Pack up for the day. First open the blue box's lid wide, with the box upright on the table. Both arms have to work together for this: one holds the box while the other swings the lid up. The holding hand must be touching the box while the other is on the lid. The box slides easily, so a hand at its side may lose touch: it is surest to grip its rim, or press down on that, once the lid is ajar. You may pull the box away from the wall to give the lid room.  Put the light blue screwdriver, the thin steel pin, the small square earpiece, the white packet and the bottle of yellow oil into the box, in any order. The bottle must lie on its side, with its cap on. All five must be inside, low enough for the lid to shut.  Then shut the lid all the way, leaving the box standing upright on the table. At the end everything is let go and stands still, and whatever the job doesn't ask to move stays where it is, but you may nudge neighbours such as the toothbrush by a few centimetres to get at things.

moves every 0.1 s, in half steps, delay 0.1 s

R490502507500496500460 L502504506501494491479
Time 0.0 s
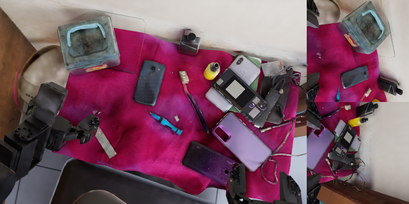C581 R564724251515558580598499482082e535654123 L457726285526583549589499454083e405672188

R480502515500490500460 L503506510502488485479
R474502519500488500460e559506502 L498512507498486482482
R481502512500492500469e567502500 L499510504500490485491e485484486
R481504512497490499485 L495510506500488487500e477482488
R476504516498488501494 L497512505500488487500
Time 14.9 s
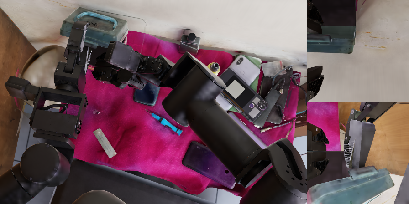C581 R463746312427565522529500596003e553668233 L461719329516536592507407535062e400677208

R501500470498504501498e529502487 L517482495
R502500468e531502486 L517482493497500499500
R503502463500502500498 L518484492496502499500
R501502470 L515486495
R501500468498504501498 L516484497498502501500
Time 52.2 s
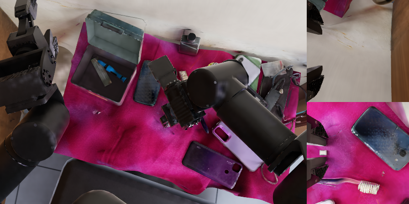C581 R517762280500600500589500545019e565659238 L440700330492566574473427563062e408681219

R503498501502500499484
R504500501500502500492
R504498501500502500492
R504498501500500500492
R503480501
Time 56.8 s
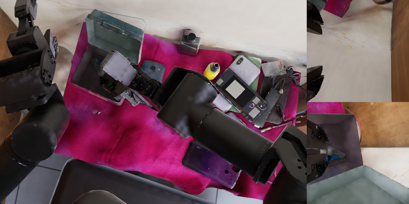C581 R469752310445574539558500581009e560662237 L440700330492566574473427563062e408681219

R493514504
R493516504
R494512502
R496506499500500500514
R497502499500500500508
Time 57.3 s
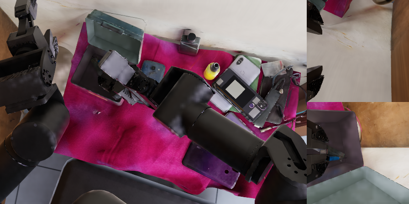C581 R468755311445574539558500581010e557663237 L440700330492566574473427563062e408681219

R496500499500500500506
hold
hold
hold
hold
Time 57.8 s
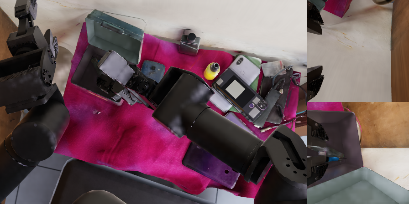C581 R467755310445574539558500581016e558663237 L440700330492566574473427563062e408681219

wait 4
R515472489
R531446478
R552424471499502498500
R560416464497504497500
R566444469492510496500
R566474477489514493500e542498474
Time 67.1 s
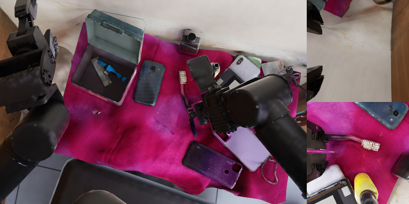C581 R533762287493598516593501536005e580662225 L440700330492566574473427563062e408681219

R506502500
R506502500
R506502500
R503484497
R499466496
R491454497
R487452498
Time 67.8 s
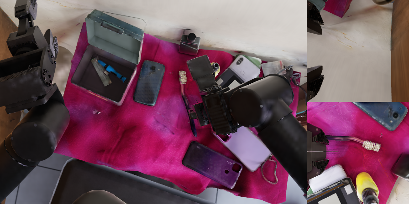C581 R533758286494599515594501535001e581662224 L440700330492566574473427563062e408681219

R494472500
R496490501
hold
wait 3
R473484508505490503500
R447472519510482505500
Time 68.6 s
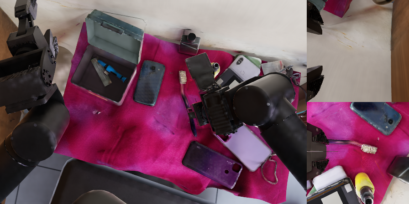C581 R531753286493598516593501537001e582661224 L440700330492566574473427563062e408681219

R451474518509484503500
R453474517509484503500
R445472519510480505500
R428464525513476507500
R455476516508486504500
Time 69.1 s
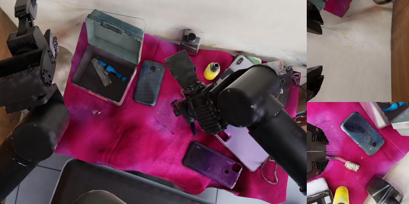C581 R519747291486596523586500551001e580660228 L440700330492566574473427563062e408681219

R456478514508486504500
R447474519510480505500
R428466523513476507500
R457478516508486504500
R454482514508486504500
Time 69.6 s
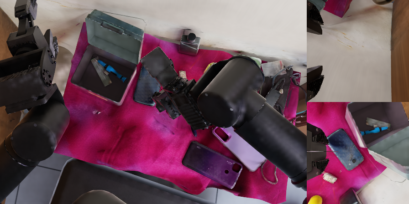C581 R506741295478593528578499563001e576658233 L440700330492566574473427563062e408681219

R444482522512480505500
R428478523513476508500
R431484522513476507500
R429490522513476507500
R433492521512478505500
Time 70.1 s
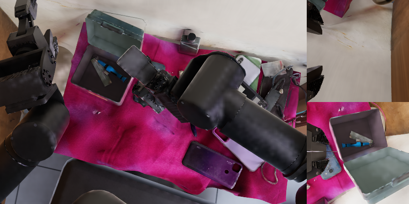C581 R491737300468589532565496576001e572655238 L440700330492566574473427563062e408681219

R438498522512478505500
R432500524513478507500
R437504520512480505500
R454530514509484503500
R468550510507488502500
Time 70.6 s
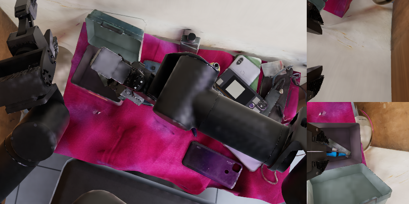C581 R475737306457583535550490586001e566653242 L440700330492566574473427563062e408681219

R486546502502494499500
R491538499
R497536503e486522488
R499538496e487524485
R496530495
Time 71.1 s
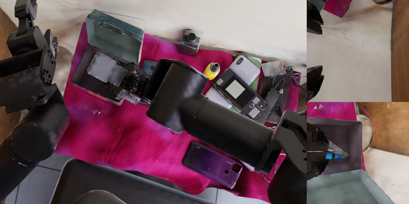C581 R472747307456582535546488588001e561657242 L440700330492566574473427563062e408681219

R496518499
R497516499
R497516499
R497516499
R497516499
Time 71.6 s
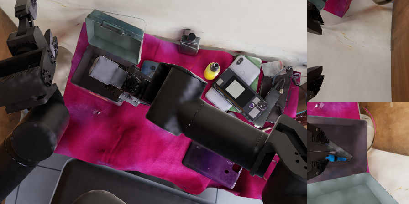C581 R472752307455582535547488588001e559659240 L440700330492566574473427563062e408681219

R497514499
R496510499
R496504499500498500514
R496500499501498502513
R498498501501500502510
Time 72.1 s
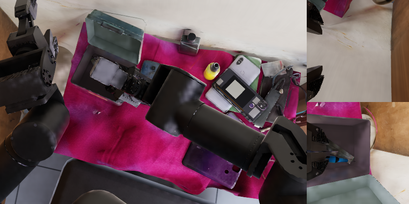C581 R472754307455582535546488588006e558660240 L440700330492566574473427563062e408681219

R500500500
hold
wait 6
R512472490
R526444481
R546424479505504503500
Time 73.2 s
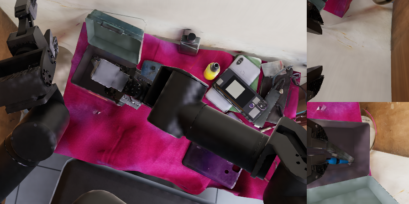C581 R474752305455582534547489588012e562660238 L440700330492566574473427563062e408681219

R555418474509506508500
R564450476513514515500
R566478483519520519500
R540500481510514512500e544524434
R540502481510514512500e537524430
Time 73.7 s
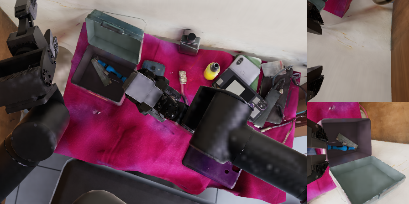C581 R489740301453574548558485580012e582659226 L440700330492566574473427563062e408681219

R551492488519520519500
R551510484510516512500
R541508483508514512540
R553496496519518519540
R553510489510514512534
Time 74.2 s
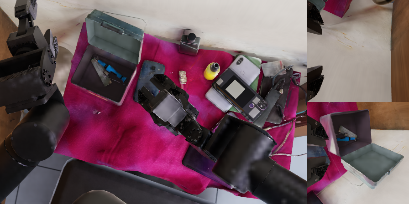C581 R499738299451560564570484569029e590662211 L440700330492566574473427563062e408681219

R551516488507516510516
R559502500518520517506
R557516495509516510500
R557520495509516510500
R563504505517520515500
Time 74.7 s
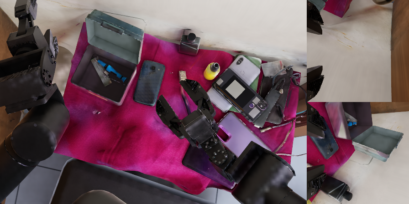C581 R512739298455546576581486556053e594664198 L440700330492566574473427563062e408681219

R561522495509516510500
R560520498509514510500e485520465
R567510506516518516500e474528464
R556518499510516512500
R550518499509514510500
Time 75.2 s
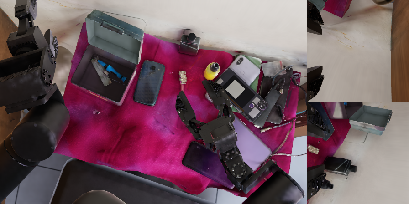C581 R527741299462530588590491542053e590668190 L440700330492566574473427563062e408681219

R547508504512514511500
R550516499509514510500
R537512499506510506500
R528510502506508506500
R523506501506508506500
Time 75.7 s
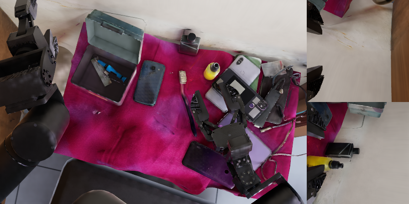C581 R537742300470519593595496531053e585673188 L440700330492566574473427563062e408681219

R521508500503506503500
R521508500503504503500
R517504501505504503500
R515506500503506503500
R515506500503504503500
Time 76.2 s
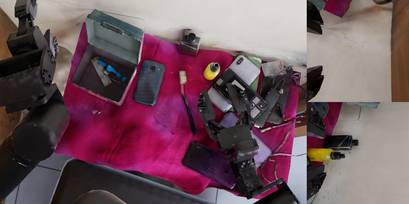C581 R542743300474514596597498526053e580675188 L440700330492566574473427563062e408681219

R513504500
R508504499
hold
hold
hold
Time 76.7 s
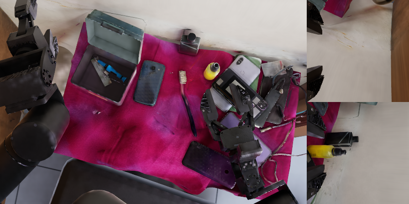C581 R544744300476513596597499525053e578677189 L440700330492566574473427563062e408681219

R493512519501502502500
R489522539
R487518550
R497510549
R496506547
R494506546
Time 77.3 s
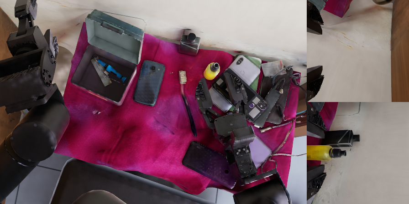C581 R541747309476512596597501524053e570680196 L440700330492566574473427563062e408681219

R498504528502502499460
R504500511502502499460
R504502501499500498460
R503500501499500498468
R503500501500500500468
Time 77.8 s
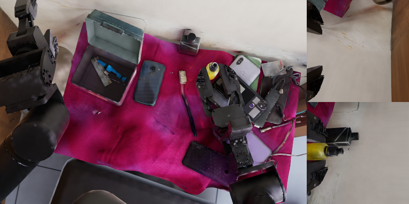C581 R540748314477512597597500523033e565681200 L440700330492566574473427563062e408681219

R500502500500500500468
R499482498
R501462496
R498446494
R488446495
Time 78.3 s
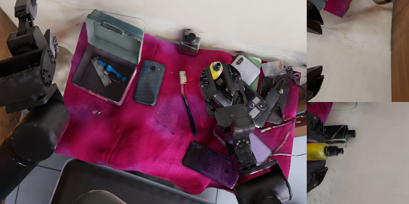C581 R542744314478513597597499522033e572679198 L440700330492566574473427563062e408681219

R489466497
R493486498
R497498499
hold
hold
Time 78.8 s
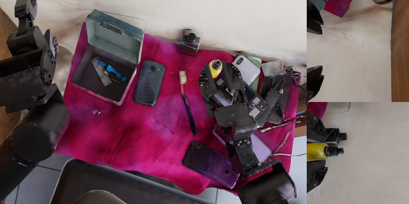C581 R540738313477512597597500523033e578676195 L440700330492566574473427563062e408681219

R470494493491494497490
R441488487483490493490
R443478491489490497490
R439476492489488499490
R439486486484488495490
R424476486481486493490
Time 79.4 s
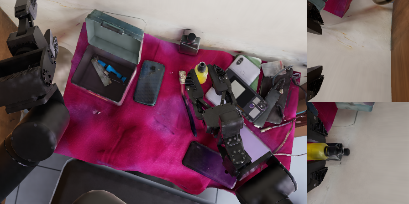C581 R529737310471526592595499530033e585672194 L440700330492566574473427563062e408681219

R445478492489490497490
R448478493489490497490
R441488487481490493490
R422474487482486495490e501496516
R446476494491490499490e496502508
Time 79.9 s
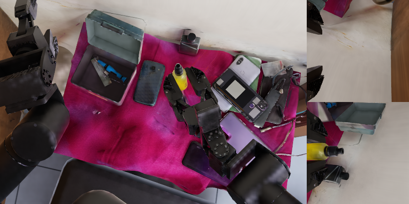C581 R515735306465542584592499539033e589668197 L440700330492566574473427563062e408681219

R448480493489490497490
R438488488481488493490
R420472492484486495490
R449478497491492497490
R452486501488490495490
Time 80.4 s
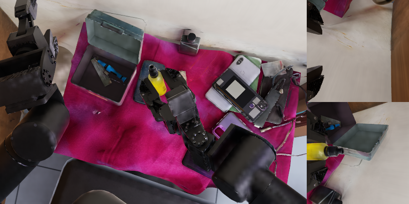C581 R500731304459554574588501548033e587668205 L440700330492566574473427563062e408681219

R438492503481486493490
R430480510484486495490
R436486518481488493490e446504563
R436494518478486490490e433500574
R441488521483488493490
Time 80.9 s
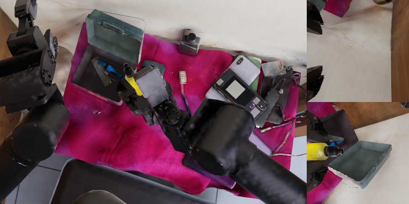C581 R485731303456569557582505557033e578668218 L440700330492566574473427563062e408681219

R447494525481488493490
R441504525476486491490
R445498526481488493490
R470526518490494495490
R490556509494498495490
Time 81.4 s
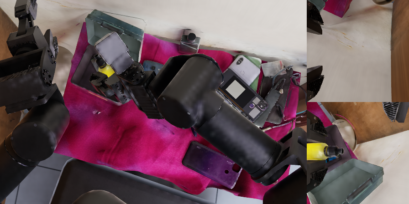C581 R470730308454579540575511565033e562663235 L440700330492566574473427563062e408681219

R494552500495498497490
R493540498
R496536501
R497536497
R497530497
